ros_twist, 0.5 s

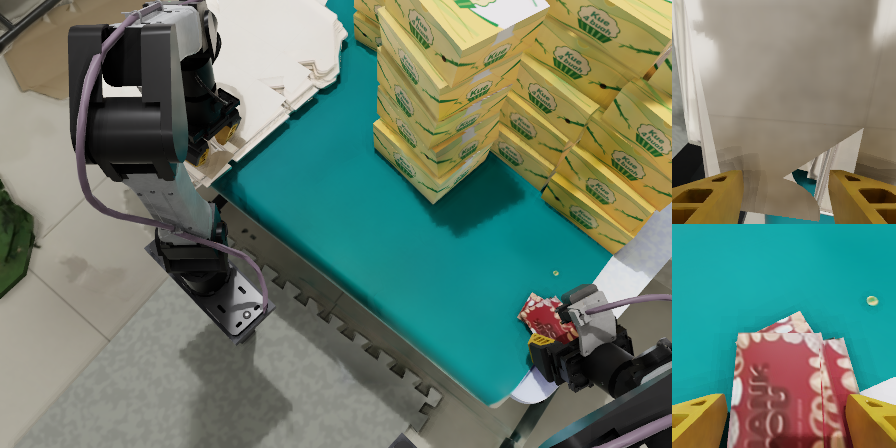R 298 -191 29, 22 67 -71, 95 -31 1, 60. L 140 383 46, -14 -9 -99, 98 14 -15, 42. Camera -65 -103 879, 28 28 -92, 70 -71 0

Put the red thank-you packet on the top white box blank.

right_twist: {linear: {x: 0.001, y: 0.002, z: 0.000}, angular: {x: -0.01, y: 0.00, z: 0.02}}
right_gripper: {position: 0.059}
left_twist: {linear: {x: 0.000, y: -0.001, z: 0.000}, angular: {x: 0.00, y: 0.00, z: 0.00}}
left_gripper: {position: 0.041}
